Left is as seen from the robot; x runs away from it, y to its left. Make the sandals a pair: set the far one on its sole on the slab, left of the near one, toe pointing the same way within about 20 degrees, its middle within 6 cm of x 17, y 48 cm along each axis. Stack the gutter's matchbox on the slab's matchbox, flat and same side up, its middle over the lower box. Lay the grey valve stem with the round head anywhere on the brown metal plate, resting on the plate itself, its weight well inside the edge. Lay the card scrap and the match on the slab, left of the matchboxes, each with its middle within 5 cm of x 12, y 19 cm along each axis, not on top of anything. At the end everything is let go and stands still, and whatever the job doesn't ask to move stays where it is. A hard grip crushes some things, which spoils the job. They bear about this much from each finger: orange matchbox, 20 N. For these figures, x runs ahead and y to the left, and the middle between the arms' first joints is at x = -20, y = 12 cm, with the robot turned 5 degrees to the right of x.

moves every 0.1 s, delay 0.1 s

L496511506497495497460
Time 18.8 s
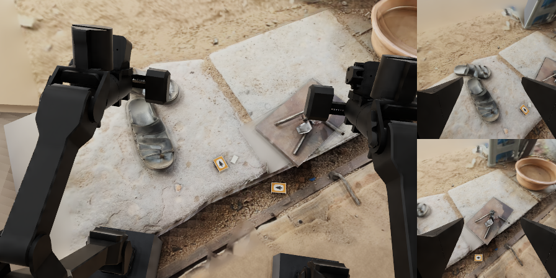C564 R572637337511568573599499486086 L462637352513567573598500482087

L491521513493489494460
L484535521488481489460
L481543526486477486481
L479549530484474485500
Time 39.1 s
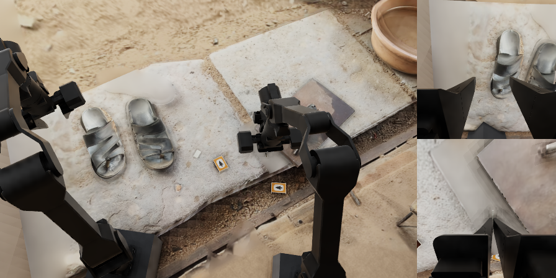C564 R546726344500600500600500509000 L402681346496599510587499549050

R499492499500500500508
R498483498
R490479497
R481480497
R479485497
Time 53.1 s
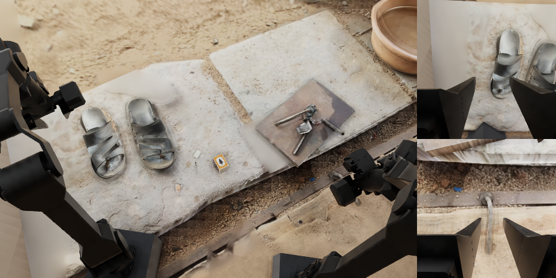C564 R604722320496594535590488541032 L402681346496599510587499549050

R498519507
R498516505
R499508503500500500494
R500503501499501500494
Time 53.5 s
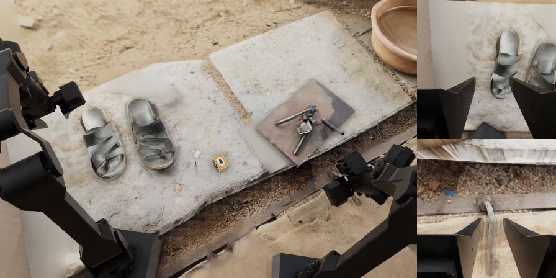C564 R603728321496593536590488541027 L402681346496599510587499549050

R500501500499500500488
R500500500500500500488
R500500500500500500488
R499500499500500500494
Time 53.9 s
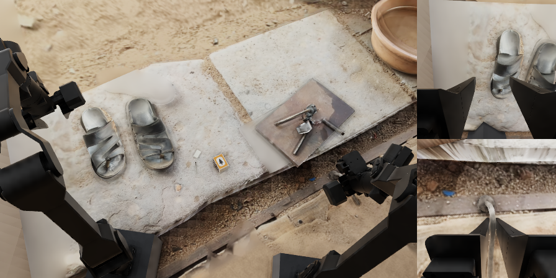C564 R603728321496594535590488541010 L402681346496599510587499549050

R500500500500500500494
R500500500500500500495
R500500500500500500495
R500500500500500500495
R500490500500500500504
R500482499
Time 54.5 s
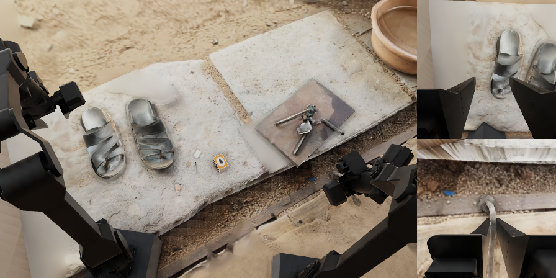C564 R603727321496594535590488541006 L402681346496599510587499549050

R500472500
R500467500
R500470500
R499478499
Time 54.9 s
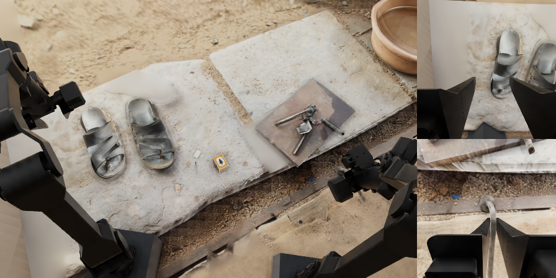C564 R603715321496594535590489541006 L402681346496599510587499549050

R500489500
R500496500
hold
hold
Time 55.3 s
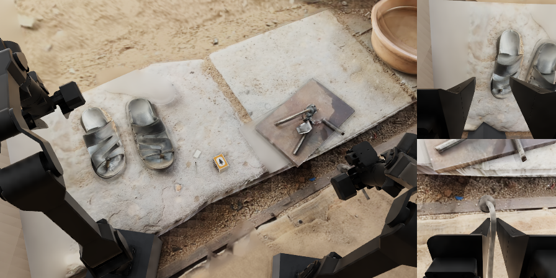C564 R603712321496594535590488541006 L402681346496599510587499549050

R499493511501500501500
R497486521501499502500
R495478539502499503500
R492475549502499504500
R491478558503499506500
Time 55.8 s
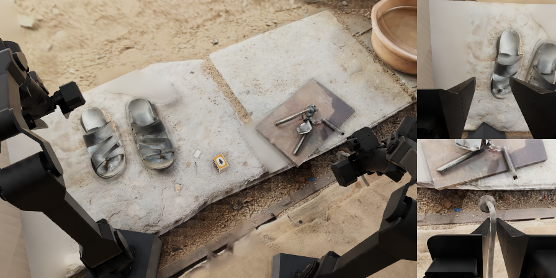C564 R601705335492593537590491542006 L402681346496599510587499549050

R492483562503499506500
R491490565503499506500
R491495565503498506500
R491498565504498506500
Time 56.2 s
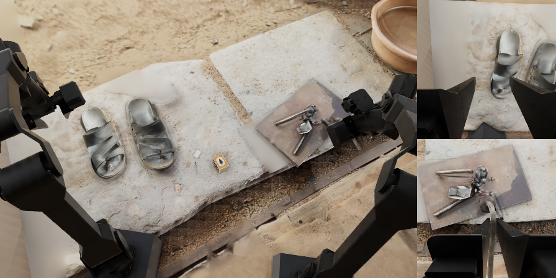C564 R598701360484590540590497543006 L402681346496599510587499549050

R491499565504498506500
R494506559503499505500
R496513551502499504500
R501525537
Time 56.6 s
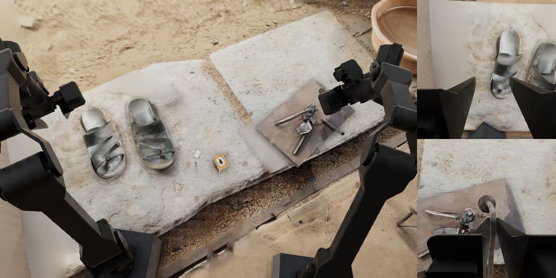C564 R595703382478588543589501545006 L402681346496599509587499549050

R503533526
R504532514
R502526507
R501518502
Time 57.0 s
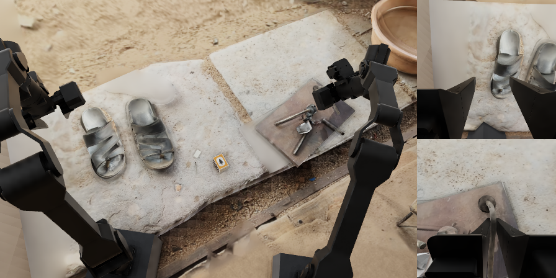C564 R596716390477587543589502545006 L402681346496599509587499549050

R500513501
R500507500
hold
R500500500500500500516
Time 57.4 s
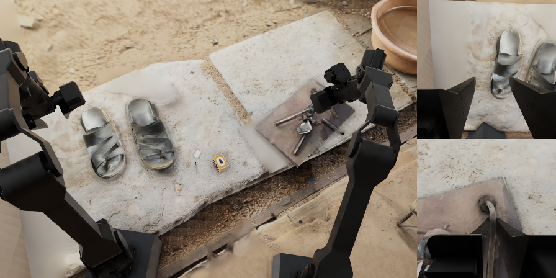C564 R596720391477587543589502545006 L402681346496599509587499549050

R500499500500500500516
R500500500500500500511
hold
hold
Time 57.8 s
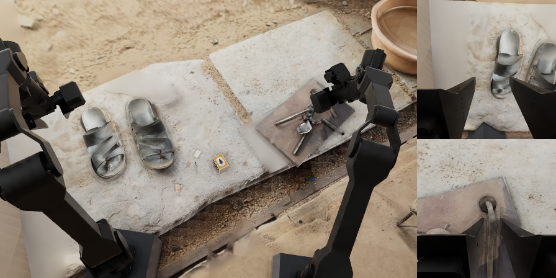C564 R596720391477587543589502545022 L402681346496599509587499549050

hold
hold
R500490498
R499479496
R497469488500500500528
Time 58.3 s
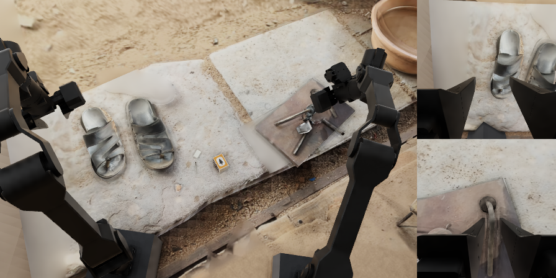C564 R596716390477587543589501545022 L402681346496599509587499549050

R495464480500500500528
R492462470500500500516
R490461464
R490464464
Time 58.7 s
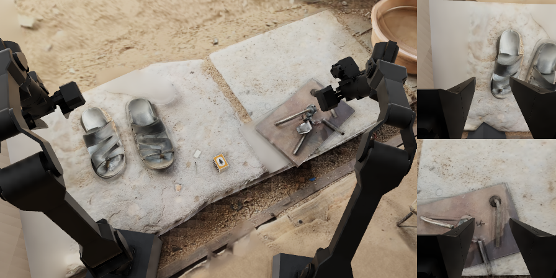C564 R593700380477587543590502545050 L402681346496599509587499549050

R492467467
R494475475
R495483481
R498492491
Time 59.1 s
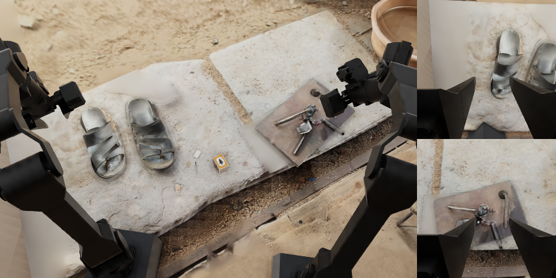C564 R591689370477587544590501544050 L402681346496599509587499549050

R499498496
hold
hold
hold
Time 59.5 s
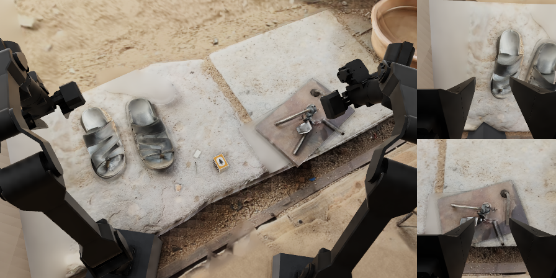C564 R590689369477587543589501545050 L402681346496599509587499549050

hold
hold
hold
hold
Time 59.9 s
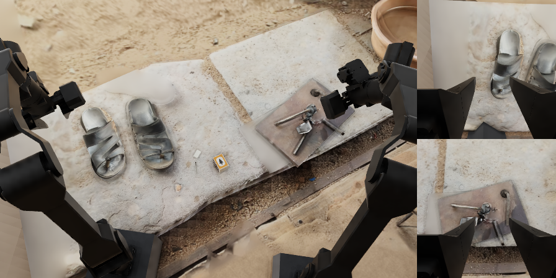C564 R590689369477587543589501545050 L402681346496599509587499549050

hold
hold
hold
hold
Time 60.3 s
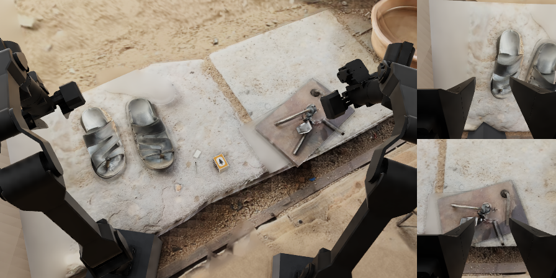C564 R590689369477587543589501545050 L402681346496599509587499549050

hold
hold
hold
hold
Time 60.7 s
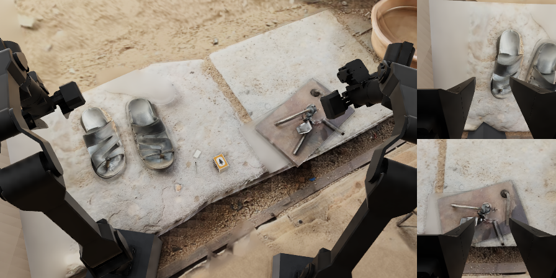C564 R590689369477587543589501545050 L402681346496599509587499549050

done
